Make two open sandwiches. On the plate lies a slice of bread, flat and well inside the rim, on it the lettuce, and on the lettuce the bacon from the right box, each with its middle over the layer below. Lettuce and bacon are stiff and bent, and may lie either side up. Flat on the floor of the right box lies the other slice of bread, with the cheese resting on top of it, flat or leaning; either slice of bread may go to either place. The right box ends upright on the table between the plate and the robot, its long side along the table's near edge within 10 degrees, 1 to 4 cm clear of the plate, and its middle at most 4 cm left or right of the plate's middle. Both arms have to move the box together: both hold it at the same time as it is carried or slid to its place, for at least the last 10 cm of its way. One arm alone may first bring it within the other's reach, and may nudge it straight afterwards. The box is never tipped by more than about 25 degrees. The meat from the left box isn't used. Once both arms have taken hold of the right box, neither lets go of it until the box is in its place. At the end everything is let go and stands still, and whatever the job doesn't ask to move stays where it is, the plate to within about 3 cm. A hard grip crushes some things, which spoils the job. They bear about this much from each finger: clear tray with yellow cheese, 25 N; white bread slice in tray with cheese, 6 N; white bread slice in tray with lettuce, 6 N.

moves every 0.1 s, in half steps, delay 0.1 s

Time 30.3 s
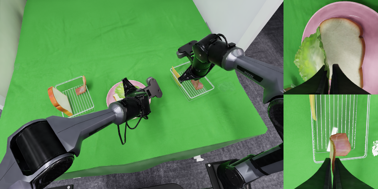C561 R559641343515596524587476542004 L494656330485579559545559433004

L498532516
L494530511
L493520507500498500514
L494514503500498500510
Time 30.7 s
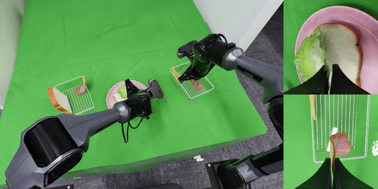C561 R559641343515596524587476542004 L495660332485579559545559433009

L494512499498498502513
L495516495498498502507
L495512489498498502507
L501508482
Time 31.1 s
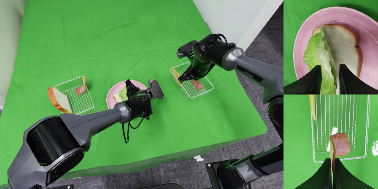C561 R559641343515596524587476542004 L495661332485579560545559433023

L510494471
L513482463
L518456458
L519432454
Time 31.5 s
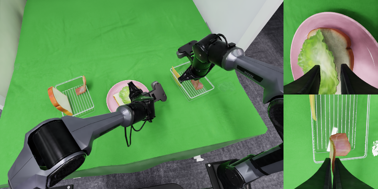C561 R559641343515596524587476542004 L499659328487579560544559432024

L511444467
L501466480
L491490491
L489498494497496504500
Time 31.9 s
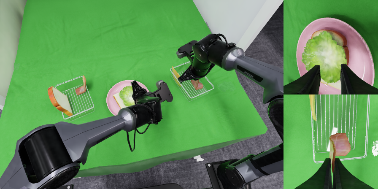C561 R559641343515596524587476542004 L502652325487579560545559433024

L489498494
L491498495
L493498495
L496498497
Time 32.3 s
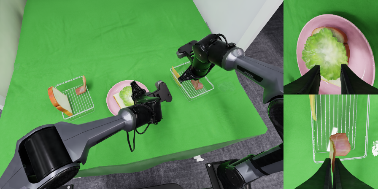C561 R559641343515596524587476542004 L500652324485579559545559433024

hold
hold
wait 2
R476484497506490497500 L480492485499490492500
R450466493511478491500 L459486472500480484500
